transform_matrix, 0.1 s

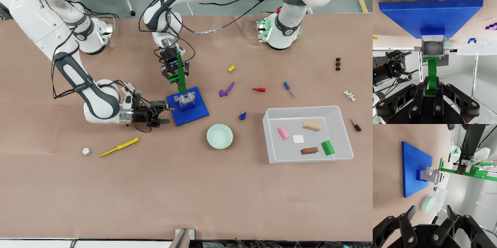R 493 -47 119, -9 94 -33, -33 29 90, 86. L 355 -3 165, 94 35 2, -35 94 0, 24. Camera 871 50 1022, -35 -4 -94, 0 100 -4
right matrix: -0.940 -0.330 -0.087 0.493 -0.188 0.287 0.939 -0.047 -0.285 0.899 -0.331 0.119; gripper: 0.086
left matrix: 0.014 -0.347 0.938 0.355 0.007 0.938 0.347 -0.003 -1.000 0.001 0.015 0.165; gripper: 0.024

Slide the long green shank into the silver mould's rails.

right matrix: -0.939 -0.331 -0.087 0.493 -0.188 0.286 0.940 -0.047 -0.286 0.899 -0.331 0.119
left matrix: -0.003 -0.349 0.937 0.358 0.001 0.937 0.349 0.002 -1.000 0.002 -0.003 0.166; gripper: 0.000
